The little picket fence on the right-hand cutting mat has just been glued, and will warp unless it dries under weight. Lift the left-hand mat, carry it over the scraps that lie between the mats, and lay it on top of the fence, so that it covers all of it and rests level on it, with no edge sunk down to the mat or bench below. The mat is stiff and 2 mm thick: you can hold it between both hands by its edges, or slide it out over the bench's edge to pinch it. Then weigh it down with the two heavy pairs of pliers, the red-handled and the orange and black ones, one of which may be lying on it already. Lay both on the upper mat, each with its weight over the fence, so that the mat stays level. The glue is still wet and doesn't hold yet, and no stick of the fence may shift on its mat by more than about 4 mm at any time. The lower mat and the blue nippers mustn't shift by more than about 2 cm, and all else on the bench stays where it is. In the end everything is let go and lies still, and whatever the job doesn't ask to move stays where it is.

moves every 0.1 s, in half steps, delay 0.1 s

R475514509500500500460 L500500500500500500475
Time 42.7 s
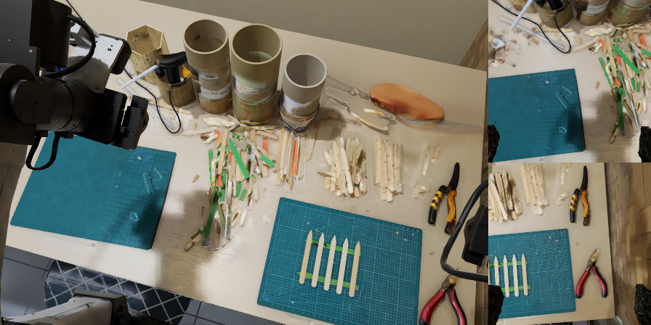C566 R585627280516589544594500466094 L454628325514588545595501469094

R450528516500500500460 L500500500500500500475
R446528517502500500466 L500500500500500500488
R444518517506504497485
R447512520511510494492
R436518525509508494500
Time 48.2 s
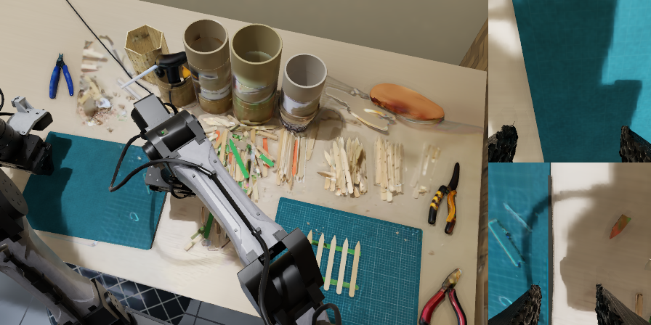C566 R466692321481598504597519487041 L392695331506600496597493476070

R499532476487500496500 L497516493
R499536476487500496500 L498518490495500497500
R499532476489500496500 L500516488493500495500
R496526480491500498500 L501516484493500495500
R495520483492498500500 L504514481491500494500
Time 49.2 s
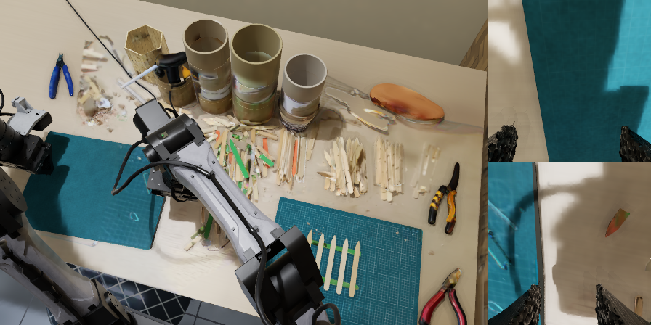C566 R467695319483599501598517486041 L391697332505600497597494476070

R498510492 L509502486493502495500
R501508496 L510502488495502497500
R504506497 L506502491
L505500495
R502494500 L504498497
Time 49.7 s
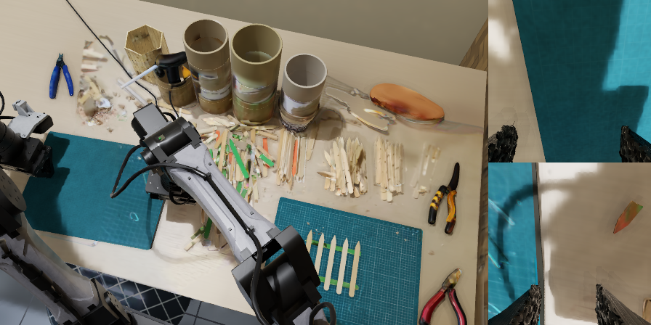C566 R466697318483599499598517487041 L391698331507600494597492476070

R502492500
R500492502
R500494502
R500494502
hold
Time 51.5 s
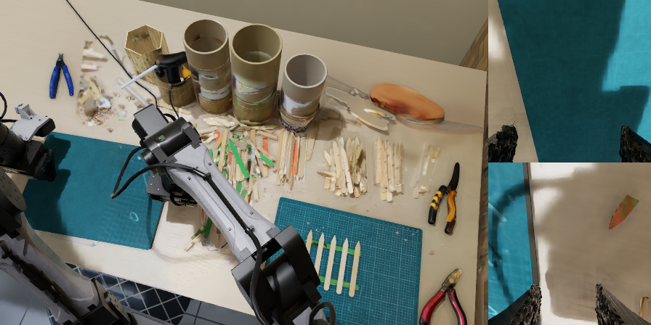C566 R467698317485599497598515486041 L392699329508599492596490476070

R496512509 L492516512
R496512509505500505500 L492518512
R498514509 L492518512
R498520509 L492520512
R497520507 L492516512
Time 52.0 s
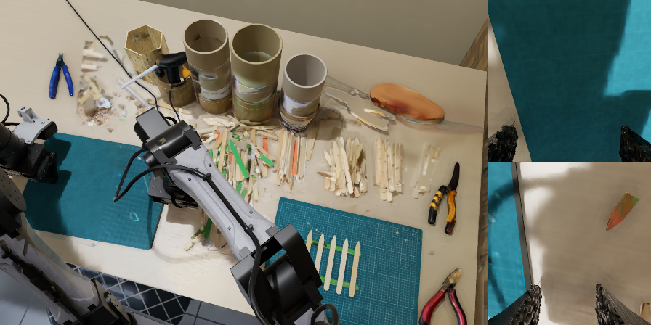C566 R467700316484599497598515486041 L393700328508599492596490476070

R497520507 L490514512
R497520507 L490514512
R497520507 L490514512
R497520507 L492514512
R498520509 L490514512
R497520507 L490514512
R497520507 L492514512
R497518507 L492514512
R497520507 L494514509
R501528504500500500500 L515512503502498498500
R504540501497500496500 L534512497498496492500
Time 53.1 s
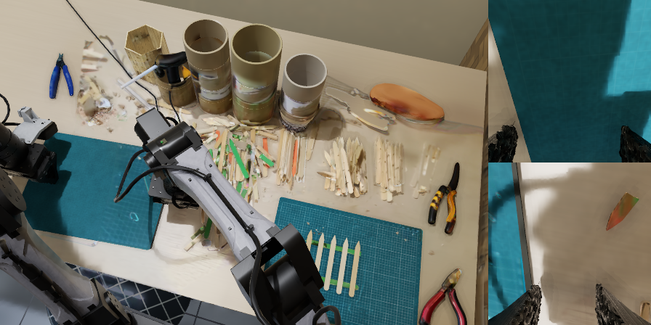C566 R467700316484599497598515486041 L393700328508599492596490476070

R504540499 L548512493498496490500
R506538499 L561512488495496487500
R506540499 L568512485493498485500
R506540497 L574510484493498483500
R507540497 L574510482493496483500
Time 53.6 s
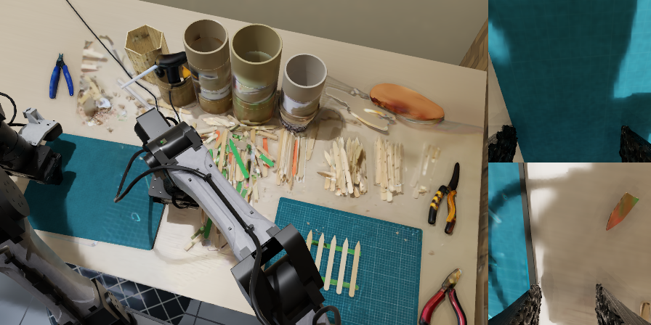C566 R467700316484599497598515486041 L395701328505600494597493475070

R509540494495500495500 L575508479492496481500
R509540494495500495500 L577508479492496481500
R511540492495500495500 L577508477492496479500
R511542492495500495500 L573508478492496479500
R510542490493500493500 L567506477490496480500
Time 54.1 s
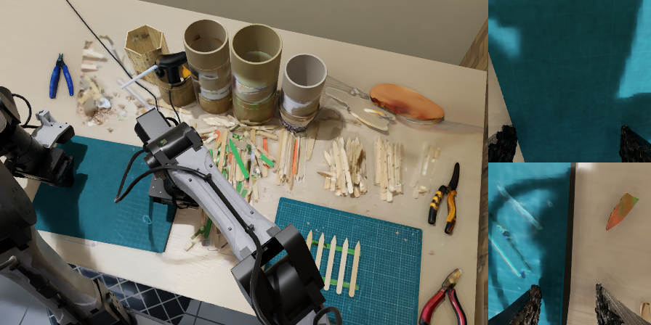C566 R467700316484599498598516487041 L402701327505600494596494474070

R512542489493500493500 L561506478490496480500
R512542489493500493500 L559506478490496480500
R504540491495500495500 L560506474490496478500
R498540492495498497500 L562506472487496476500
R485536495496498503500 L567506469487496474500
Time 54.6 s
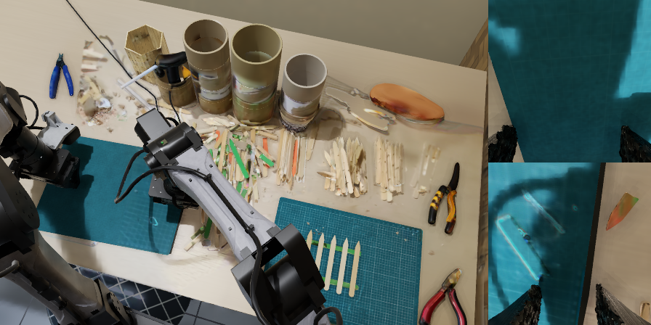C566 R467700316484599498598516487041 L404701326506600494596493475070

R473532497499496506500 L573506465484496470500
R454518505503496514500 L580502462484496469500
R437506510506494521500 L582498460481496467500
R430502516511494524500 L584498459481496465500
R421498522514492528500 L588498459481498463500
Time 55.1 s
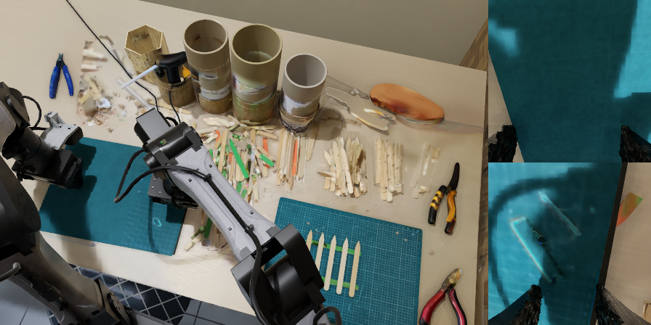C566 R467700316483599497598516486041 L406701326507600494596492475070

R418496528522492528500 L588498462488498460500
R415492535530494529500 L589500466494500458500
R413490535540494529500 L590500468504500456500
R412486538550494529500 L590500470511500453500
R413484535554494526500 L592498468516502448500
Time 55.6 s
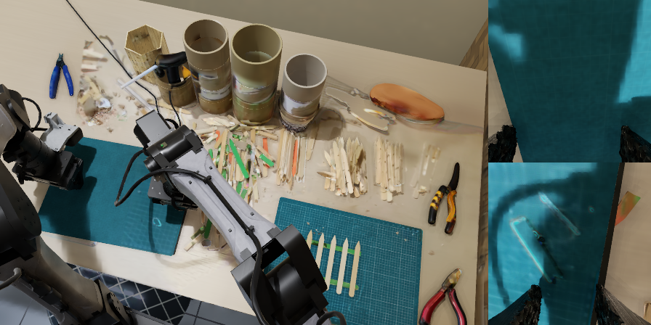C566 R467700316483599502598517486041 L406701326506600499597494475070

R412482531554492526500 L592498468520502445500
R415484523550492525500 L593500464516504446500
R418486516545490524500 L594500459514504446500
R421488511538492525500 L596502457504502448500
R422490507527492525500 L595502455496500450500
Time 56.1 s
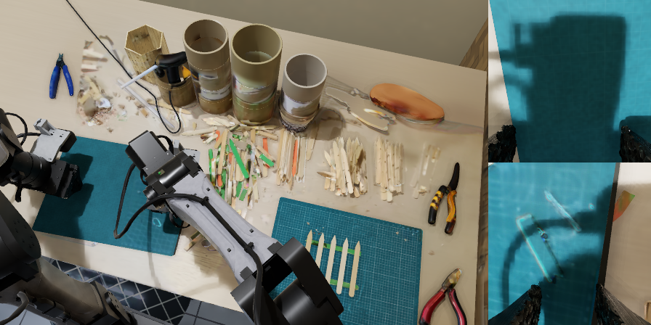C566 R467699316486597519598517489041 L406701325510598516597494475070

R424490507520500529500 L596502457486492450500
R424490507512510532500 L596502457482484449500
R418486510514512538500 L601500456479482445500
R413484513512512540500 L605498453476480441500
R414480507511500549500 L602490450473484432500
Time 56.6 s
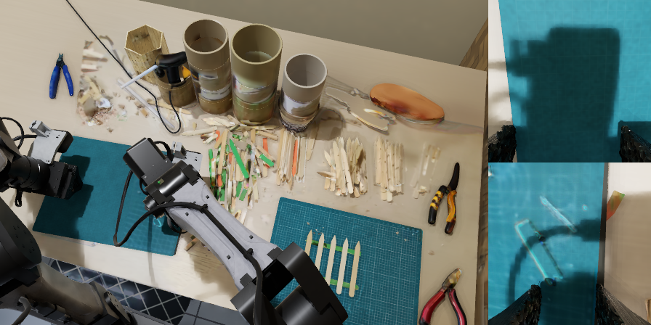C566 R467699316487596526597518482041 L406701326512597521598492480070

R412478499511490559500 L600482446469490425500
R422482489500480561500 L597474444455494417500
R433486478484476562500 L595470445444498419500
R433490478482476552500 L597472444449500428500
R440496475475474541500 L594476447448504443500
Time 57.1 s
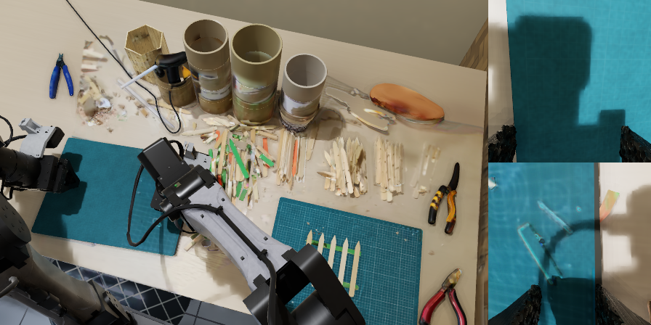C566 R467698317474593525592532478041 L406699325526596512596475486070

R450502473471472530500 L588480450447506455500
R448502473476472525500 L588480450449504457500
R446500486484476521500 L587482455458504463500
R443498491492480520500 L587484457465502466500
R441498499496482519500 L586486461467500468500
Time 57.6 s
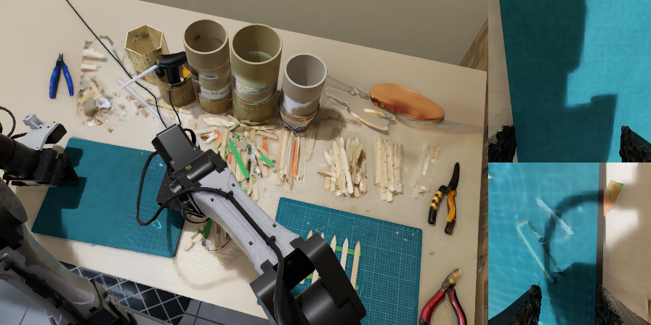C566 R467699315467594511591535478041 L407699325530595499594470486070

R438496506498484521500 L585486463467500468500
R437494512500484522500 L585486467469500467500
R434494517503486524500 L586486469471498467500
R434494517505486526500 L586486469473498465500
R434492517507486527500 L585486467473496465500
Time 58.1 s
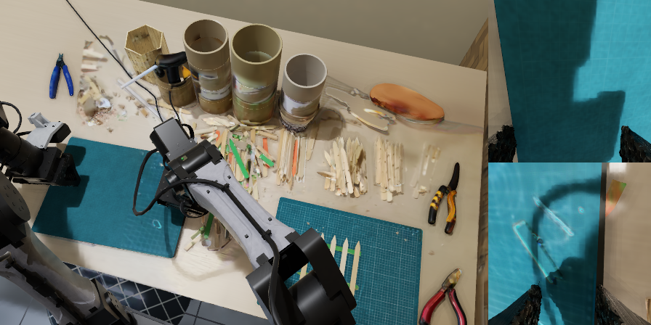C566 R467699316469595506592531477041 L407699325526596496595473485070

R434492517509486527500 L585486467474496462500
R434492517509486527500 L585486465474496462500
R434492517509486527500 L583484466474496462500
R436492517509486527500 L585484467474496462500
R434492517512488528500 L585486465474496462500
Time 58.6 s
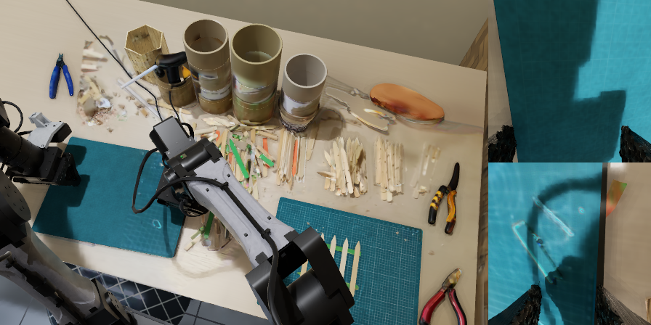C566 R467699316470595504592531477041 L407699325526597495595474485070

R434492517512488528500 L583486466474496462500
R434492517512488528500 L583486466474496462500
R434486517512486530500 L583486466472494463500
R432482519514484532500 L581486466470494463500
R437468520517486533500 L577482467471494467500
R439454522519486535500 L572478470474494470500
R445442521519488533500 L566466473478492472500
R453432519518490529500 L563454478481490473500
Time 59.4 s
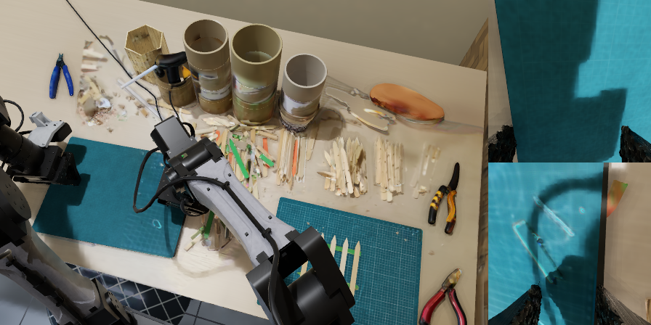C566 R467699316469595504592531477041 L407699326525597494596474486070

R455418519519492527500 L561440480484488472500
R459404520519496527500 L562430484487486474500
R459394520521498524500 L560426484491486473500
R458384523523500524500 L559422489495486474500
R455380529525498526500 L555426491497488476500
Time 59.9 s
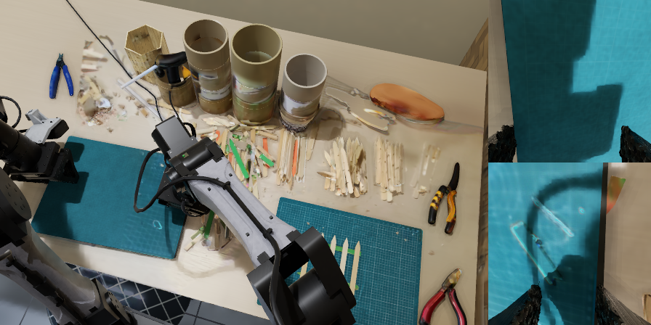C566 R468698315469595503592531477041 L407695325527596492596472490070

R452380534528498527500 L552434494498490478500
R452384536530498527500 L552444494498492478500
R454392533529498525500 L553450492497492476500
R454396533527498525500 L553452492497492476500
R452398534527496525500 L553454492498492478500
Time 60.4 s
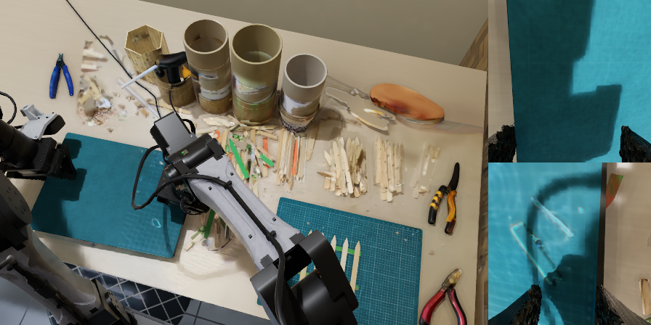C566 R468695315469595503592531476041 L407692325527596493596473491070

R452398534528496527500 L551454492496492478500
R452402534530496527500 L551454492495492476500
R452404534528496527500 L551460490495494476500
R453410532527496525500 L550470486493496477500
R455426529525496524500 L549482478490498478500
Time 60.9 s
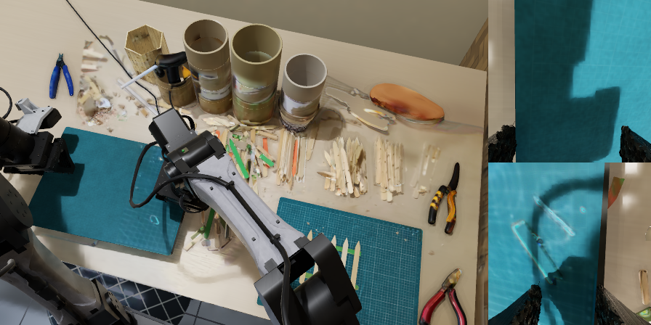C566 R468691315468595506592532476041 L408688327527596497596473493070

R454442527521496522500 L550488476487498476500
R454450527518496521500 L550490474487498476500
R454452525518496521500 L550490474487498476500
R454452525518496521500 L550490474487500476500
R454456527518496521500 L550492474488502478500
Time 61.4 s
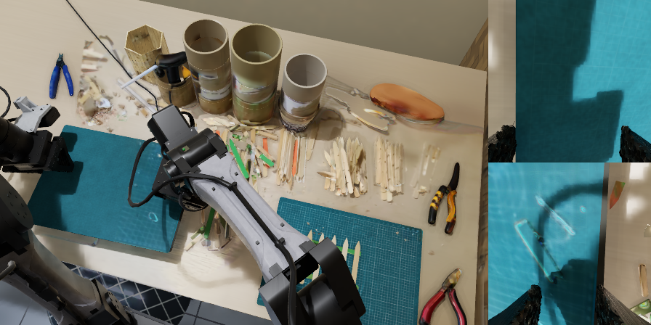C566 R468688316467594507591533477041 L407687328526596498596474493070

R456456527518496521500 L550492472488502478500
R467456527520496521500 L559496470488504478500
R477458529523496522500 L569500468486504480500
R492460522525496522500 L586504463488504480500
R501462518525494524500 L600508458488502478500
R507462517528490527500 L609510454488500478500
R510460520530486529500 L614508456490498478500
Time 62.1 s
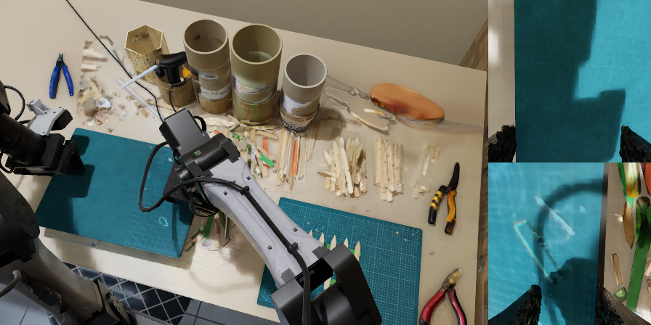C566 R473688313469595507591532475041 L413688326526596497596474491070

R515458515528486531500 L623504454491496477500
R516458511527484533500 L628502455491494475500
R493458516525484534500 L603500464491494475500
R492460512525482534500 L603500464491494475500
R497464507523482534500 L609502463491494473500
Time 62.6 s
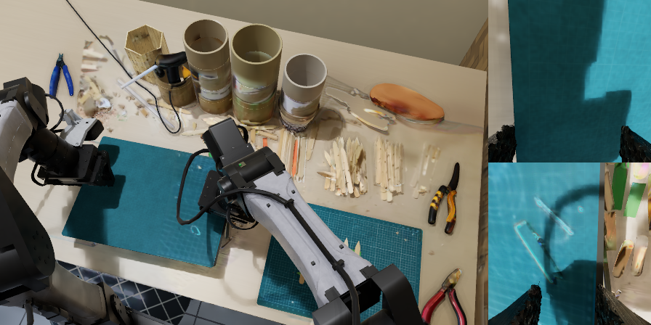C566 R489687309469595509591532475041 L429688321525597496596474490070

R489468504521482533500 L603502462491494473500
R496466503521482533500 L607498465491494473500
R500468500521482533500 L612498466493494473500
R494472499518482531500 L604500468493494473500
R499472496518482531500 L608498469494494471500
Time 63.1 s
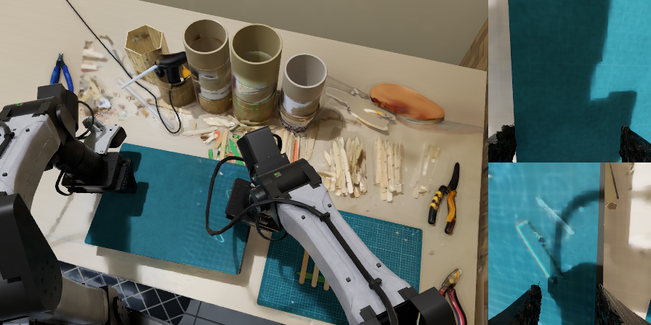C566 R502687305469594510591533475041 L441688316525597496596475490070

R501476494516482531500 L609498475494494471500
R496478491514482530500 L603498476494496471500
R504480487512482528500 L608496481496496470500
R506482480510482529500 L610496481498494470500
R503486473508482529500 L607496483498496470500
